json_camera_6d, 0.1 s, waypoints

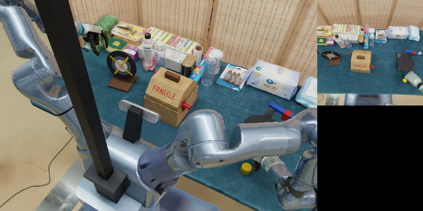R 343 210 1006, -17 68 72, -24 -73 64, 51, tips -21 90 125, -36 130 142, -40 79 99, -55 78 85, -68 79 71. L -251 -246 1204, 43 78 45, 35 -61 71, 67, tips -3 86 132, 12 138 149, 17 79 86, 33 80 75, 51 81 70. Camera 963, 0 -65 -76
{"right": {"position": [0.343, 0.210, 1.006], "rotation": [-0.957, 0.064, -0.281, -0.236, -0.734, 0.637], "gripper": 0.051, "thumb": [-0.021, 0.090, 0.125], "index": [-0.036, 0.130, 0.142], "middle": [-0.040, 0.079, 0.099], "ring": [-0.055, 0.078, 0.085], "little": [-0.068, 0.079, 0.071]}, "left": {"position": [-0.251, -0.246, 1.204], "rotation": [-0.833, 0.146, 0.534, 0.352, -0.605, 0.714], "gripper": 0.067, "thumb": [-0.003, 0.086, 0.132], "index": [0.012, 0.138, 0.149], "middle": [0.017, 0.079, 0.086], "ring": [0.033, 0.080, 0.075], "little": [0.051, 0.081, 0.070]}}

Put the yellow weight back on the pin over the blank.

{"right": {"position": [0.335, 0.238, 1.034], "rotation": [-0.942, 0.113, -0.315, -0.295, -0.724, 0.623], "gripper": 0.057, "thumb": [-0.020, 0.091, 0.124], "index": [-0.036, 0.129, 0.142], "middle": [-0.040, 0.079, 0.098], "ring": [-0.055, 0.078, 0.085], "little": [-0.068, 0.079, 0.071]}, "left": {"position": [-0.251, -0.245, 1.204], "rotation": [-0.835, 0.150, 0.530, 0.349, -0.601, 0.719], "gripper": 0.074, "thumb": [-0.003, 0.086, 0.132], "index": [0.012, 0.137, 0.149], "middle": [0.017, 0.079, 0.086], "ring": [0.033, 0.080, 0.075], "little": [0.051, 0.081, 0.070]}}
